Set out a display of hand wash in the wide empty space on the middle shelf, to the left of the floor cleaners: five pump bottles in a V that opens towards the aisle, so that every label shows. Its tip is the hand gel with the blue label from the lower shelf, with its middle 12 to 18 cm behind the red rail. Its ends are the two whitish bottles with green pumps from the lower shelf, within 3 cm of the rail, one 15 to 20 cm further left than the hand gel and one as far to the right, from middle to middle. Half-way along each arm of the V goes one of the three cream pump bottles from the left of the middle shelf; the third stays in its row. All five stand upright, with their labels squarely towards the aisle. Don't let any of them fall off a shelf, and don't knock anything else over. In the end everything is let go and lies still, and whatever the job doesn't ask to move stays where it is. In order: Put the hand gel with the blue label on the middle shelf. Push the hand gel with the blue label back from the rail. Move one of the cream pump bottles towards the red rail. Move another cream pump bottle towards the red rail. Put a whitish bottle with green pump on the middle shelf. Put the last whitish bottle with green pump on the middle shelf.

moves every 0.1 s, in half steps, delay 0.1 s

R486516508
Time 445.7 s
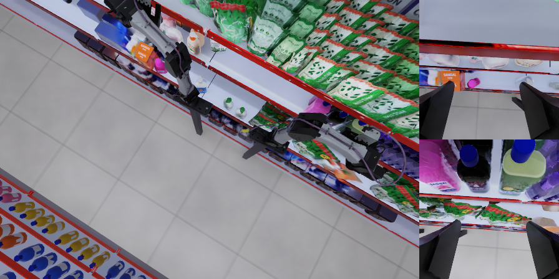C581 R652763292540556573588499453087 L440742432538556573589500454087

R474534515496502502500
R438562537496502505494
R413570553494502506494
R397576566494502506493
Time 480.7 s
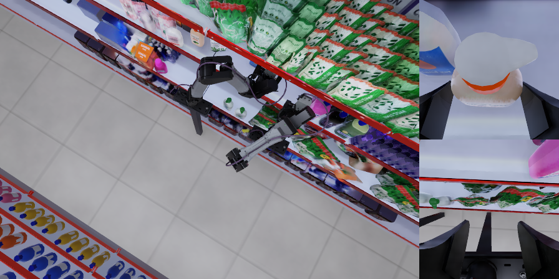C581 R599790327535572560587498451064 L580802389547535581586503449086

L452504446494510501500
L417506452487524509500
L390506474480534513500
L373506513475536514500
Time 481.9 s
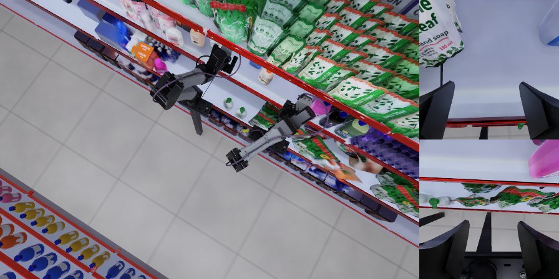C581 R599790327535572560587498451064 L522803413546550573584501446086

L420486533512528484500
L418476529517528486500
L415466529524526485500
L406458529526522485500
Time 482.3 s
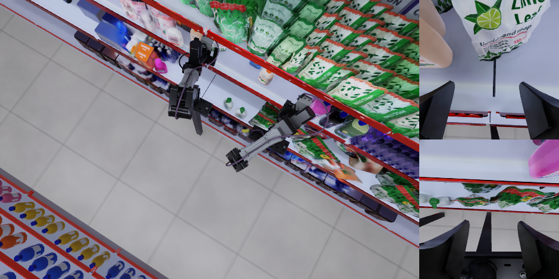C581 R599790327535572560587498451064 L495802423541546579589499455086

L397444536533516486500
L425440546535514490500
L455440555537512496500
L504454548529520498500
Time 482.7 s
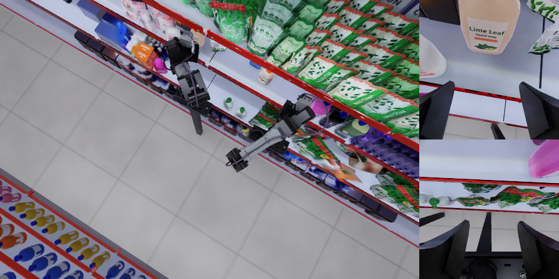C581 R599790327535572560587498451064 L476802428536543583593493463086

L524464544522520499500
L528466530520520498500
L526464522520518498500
L520464516520514498500
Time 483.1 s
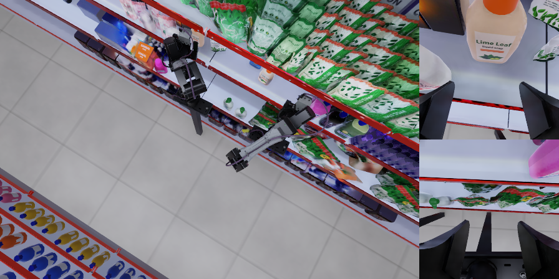C581 R599790327535572560587498451064 L476802431538541583592494461086

L520464516520514498500
L521466513517514498500
L522468511514514497500
L521472509513514495500
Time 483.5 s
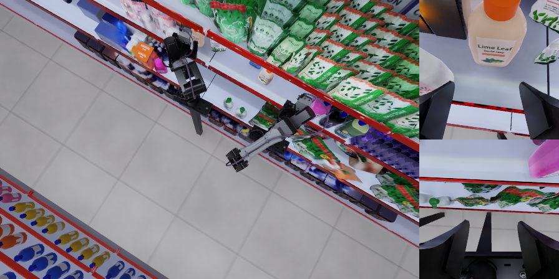C581 R599790327535572560587498451064 L476801432539539584591497459086

L517478506511510496500
L514484504508508498500
L507492501
L504500498
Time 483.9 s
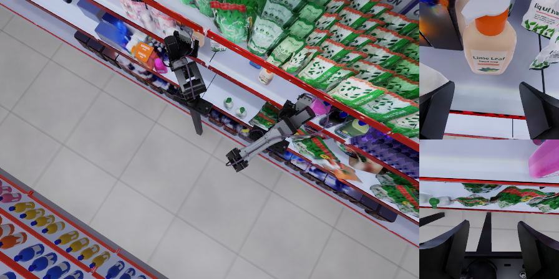C581 R599790327535572560587498451064 L478798433543534584589498455086

hold
hold
hold
L500502521503500501500
L500502541506500503500
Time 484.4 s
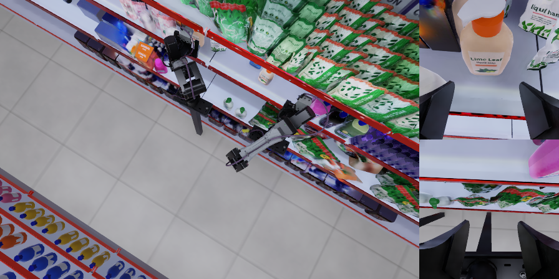C581 R599790327535572560587498451064 L479798434544534583589498454086

L509512561505502502500
L510514572
L513514568502496504500
L512510559502492504500
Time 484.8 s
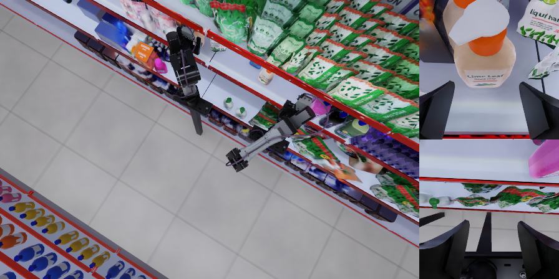C581 R599790327535572560587498451064 L484801442550534580586495449086

L510506543500492504500
L507510528499492503500
L497510515497490504500
L491510509497490504500
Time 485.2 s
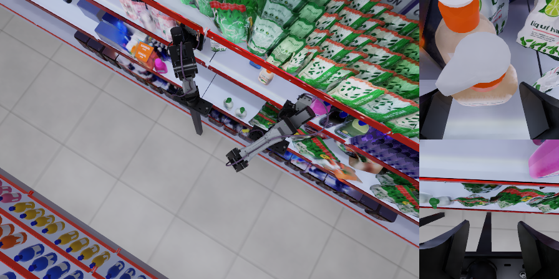C581 R599790327535572560587498451064 L487802446550533580585496448086

L490508508497490504500
L489508506497492504500
L489508506499492503500
L489508506499492503500
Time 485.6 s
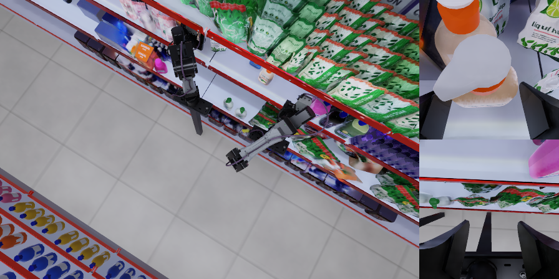C581 R599790327535572560587498451064 L487802447550533580586497449086

L491508505499494503500
L492506502
L494504501
L496502500
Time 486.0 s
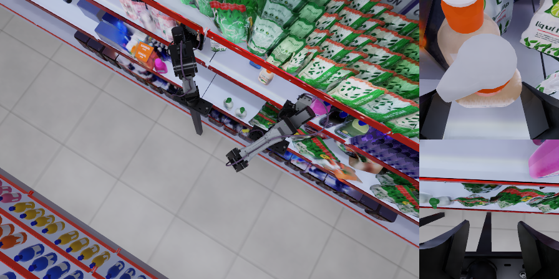C581 R599790327535572560587498451064 L486802447548534581587497450086

hold
hold
L497502499500498500476
L498502501500498500476
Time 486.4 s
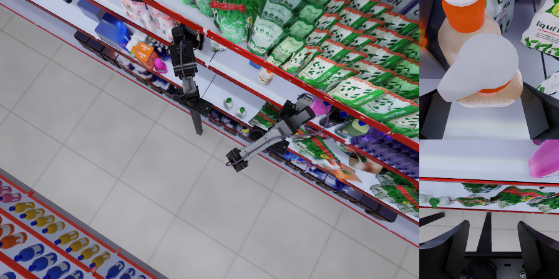C581 R599790327535572560587498451064 L486802447547534581587497451078

L499502498500500500485
L501502497500500500486
L501500497500500500486
L502500499500500500486
L500500488495502498490
L499500478492504498490
L493488463490500499490
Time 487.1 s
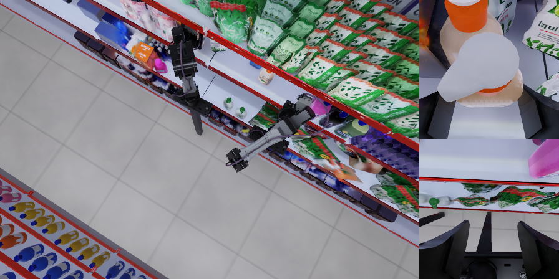C581 R599790327535572560587498451064 L486802447547534581587497451077

L489474451487498498490
L501470431490492499490
L514468422494488501490
L541478409496486502490
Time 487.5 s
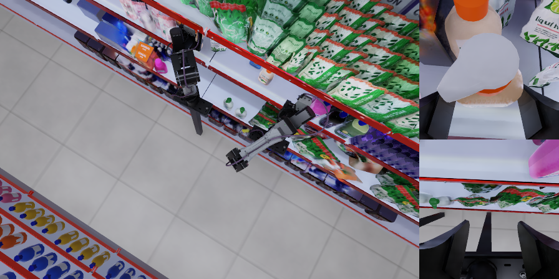C581 R599790327535572560587498451064 L484799439542538582590495456077

L561484407498484501490
L588486415502488499490
L595486427505486497490
L600482445508488493490
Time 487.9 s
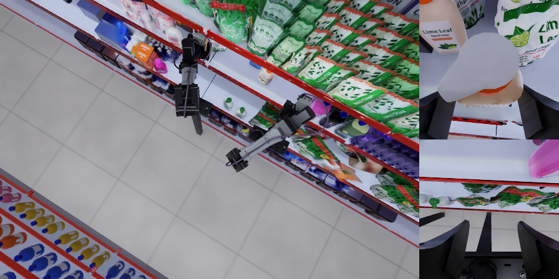C581 R599790327535572560587498451064 L500796424543537582589499455077

L596478458510486490490
L602472473512484484490
L613460486515484482490
L625460495518484479490
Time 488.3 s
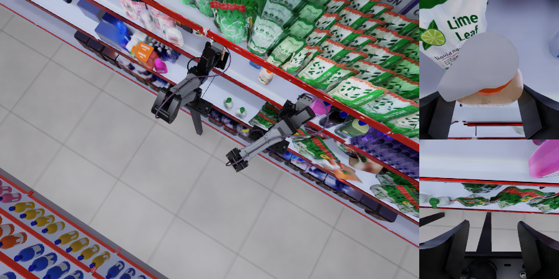C581 R599790327535572560587498451064 L522798413549539578585499447077

L634458503517484477490
L618446519521486472490
L592470513514492476490
L547484515511492483490
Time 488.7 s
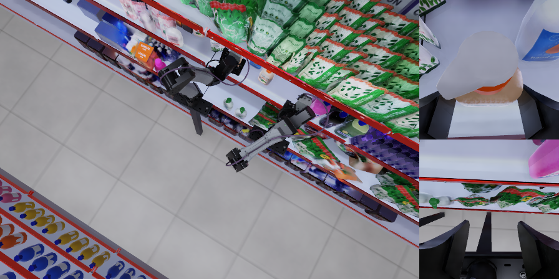C581 R599790327535572560587498451064 L540803410550539578584501446077

L523498512506494490490
L511498508502496495490
L506496503
L503496501
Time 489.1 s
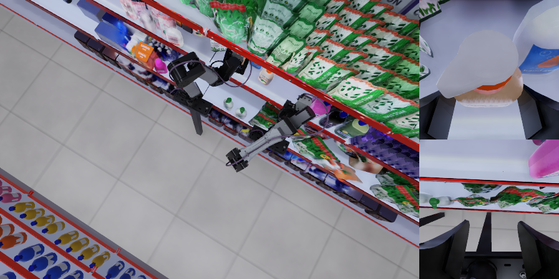C581 R599790327535572560587498451064 L543803411549535580585499448077

L503496501
L503496501
L503496501
L503496501
L503496501
hold
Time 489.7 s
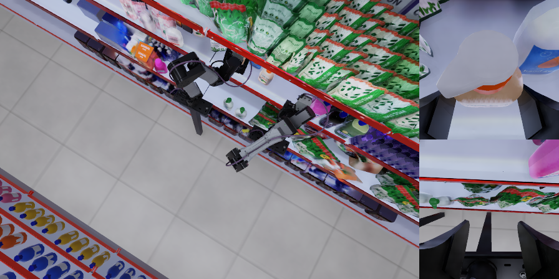C581 R599790327535572560587498451064 L543803412549535580586499448077

hold
hold
hold
R510506501499508498500 L498498501502500499514
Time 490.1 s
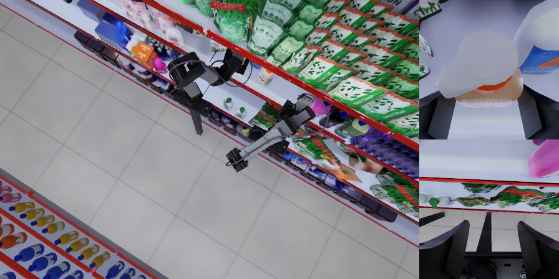C581 R599790327535572560587498451064 L543803412549536580586499448077

R518512504497518499500 L496500502502500499511
R516528521496522502500 L485504494501498502509
R515536535496524502500 L477508483500498504500
R504546553499526503500 L458522457495504512500
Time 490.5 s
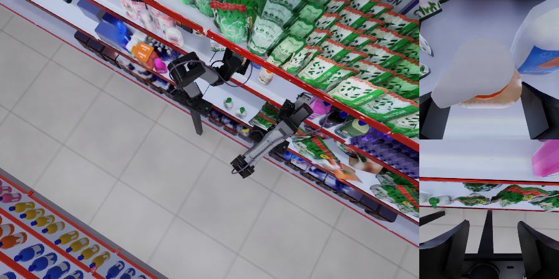C581 R598793329534574558587499451064 L543802411548535580586499448086

R502550561501534502500 L438538434490508519500
R487552571507536501500 L404562434477518533500
R477550579515542498500 L381578447469524542500
R463548582524542498500 L365574479463520541500
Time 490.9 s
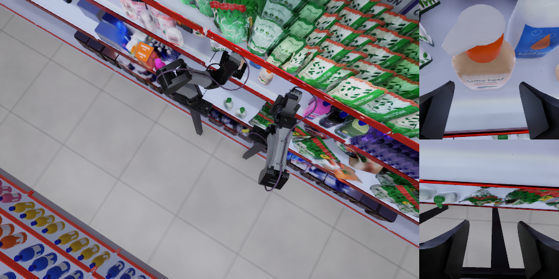C581 R590806338530580553587500451064 L535801405551538577583500445086

R452546583530542497500 L364572493460520538500
R447544577534540495500 L370564501461516533500
R444542572537536493500 L385546502465514524500
R445540562541532491500 L399516508473514513500
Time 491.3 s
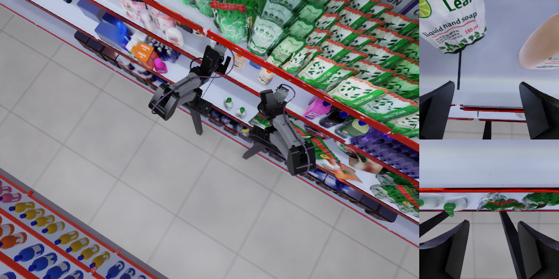C581 R578818346536578552584498445064 L509806412537555575588503453086

R446536555543528490500 L405490518481512503500
R450536546545522487500 L400480521487510501500
R453534542547518486500 L396478523489510497500
R453532544549514485500 L390482520490510494500
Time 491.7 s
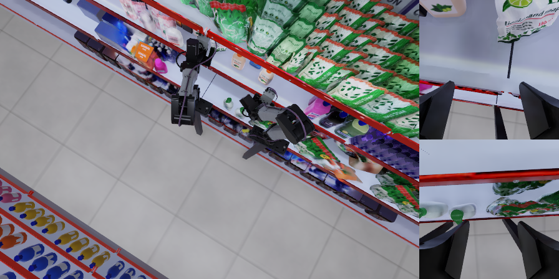C581 R570830348545569557582494442064 L486800420526560576594503465086

R449528549551510485500 L386478522495510491500
R446530548555504483500 L385472520503510489500
R452536540555498479500 L387468519507510487500
R458542535555492476500 L388462521511512487500
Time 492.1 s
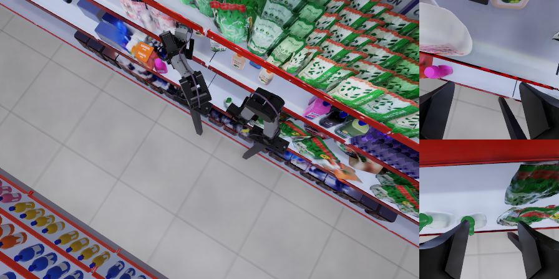C581 R560839352549554568582497443064 L460797426519563576597500475086

R463546532557488475500 L391462521513512486500
R465550528557482475500 L397460520516514484500
R465554524557476475500 L400458518518512483500
R478546514545478478500 L401454523518512483500
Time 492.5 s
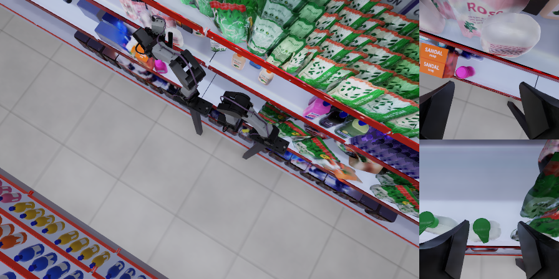C581 R553853354548533581586500449064 L435789431517558579598500479086

R489534509531480478500 L397450525518512483500
R501506506522486481500 L414458522517512486500
R513490502514490481500 L431470515516508487500
R513484502511494483500 L480490504510510485500
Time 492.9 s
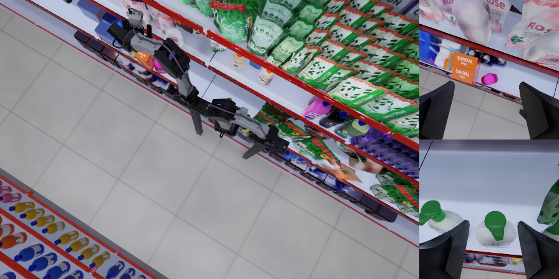C581 R549859355543523587589504454064 L413781436515553584598503481086

R513486502508494482500 L508502498507510484500
R516486500505494479500 L524508494505510484500
R521488497504494477500 L526508493505510484500
R519490497502494478500 L524508494506510485500
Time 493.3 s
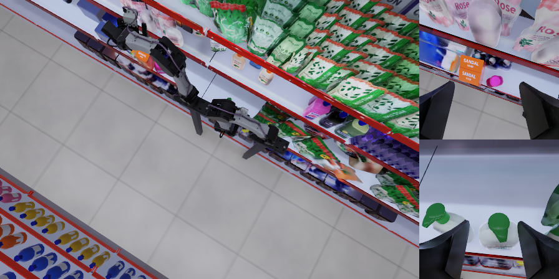C581 R549859356543521588589507455064 L412780437516552584598502480086

R519492497501496481500 L522508495506510485500
R512492498499498487500 L519508497507508487500
R506494499498500492500 L514506497503506489500
L511502499503504494500
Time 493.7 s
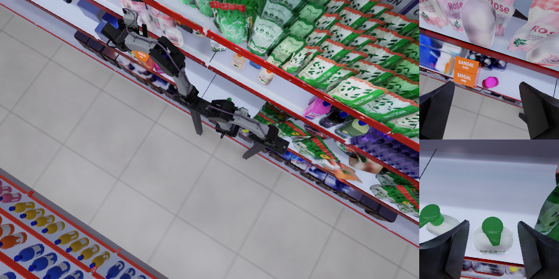C581 R551858355542517589590500457064 L413780436521549585597498477086

L509502500
hold
hold
L501504497
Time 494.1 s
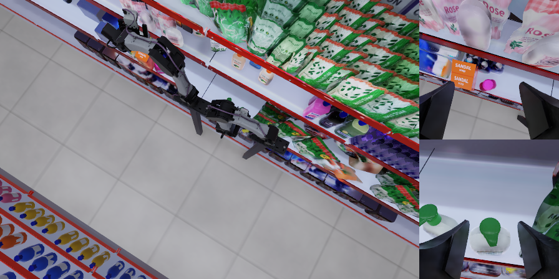C581 R551857355543517589590498457064 L414780436523548585597497476086

L501504497
L501504497
L501504497
L501504497
L501504497
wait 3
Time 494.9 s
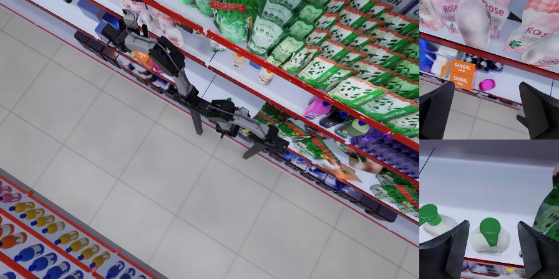C581 R551857355543517589590498457064 L414780436523548585597497476086

hold
R491512509500500504500
R484520516501500506500
R488536525504502507491
R499546530503504505491
R517550523503506501491
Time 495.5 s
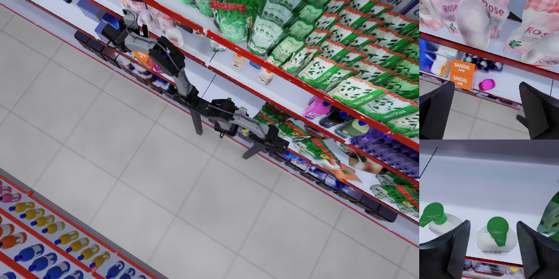C581 R549861358543518589590500457056 L414780436523548585597497476086

R526542513501506497500
R516526507
R508514507
R506508503504500503465
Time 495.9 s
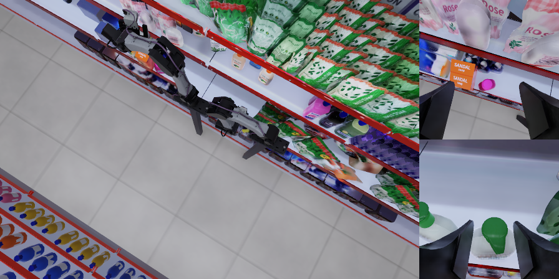C581 R551865359545518588589497455053 L414780436523548585597497476086

R508508502504502503465
R512508500503502501478
R513508499503502501487
R512506498503502501487
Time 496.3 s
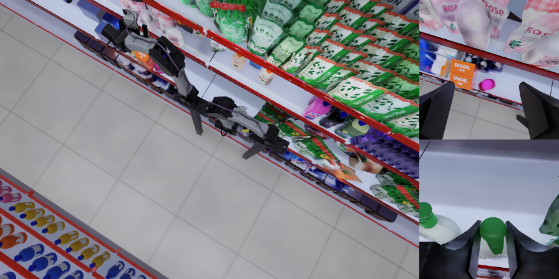C581 R551865360545517588589498455031 L414780436523548585597497476086

R511506499501502502487
R506488499497500499490
R502468499
R501460497493500495490
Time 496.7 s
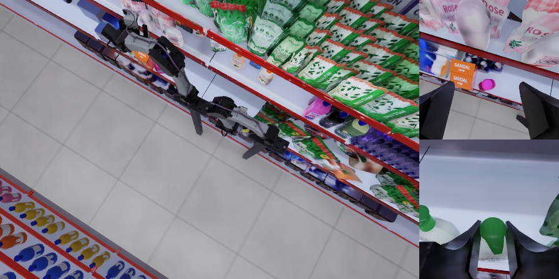C581 R552865360545517588589500454031 L414780436523548585597497476086

R495454498492498493490
R493428499492496490490
R498406496491494487490
R504374495490492482490
